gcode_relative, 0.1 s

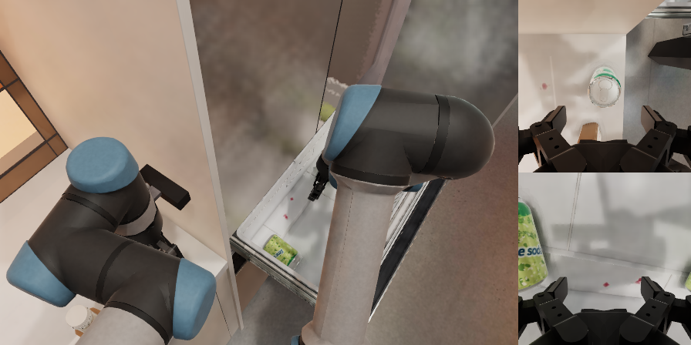R 568 -408 111, 4 22 -97, -72 69 13, 85. L 384 68 480, 0 0 -100, -85 -52 0, 85. Camera 70 -8 1152, 50 -21 -84, -39 -92 0

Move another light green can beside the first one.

T1 G91 G1 X7.9 Y-16.0 Z1.4 A-1.5 B-0.5 C0.8 S84.9
T2 G91 G1 X0.0 Y0.0 Z0.0 A0.0 B0.0 C0.0 S84.8
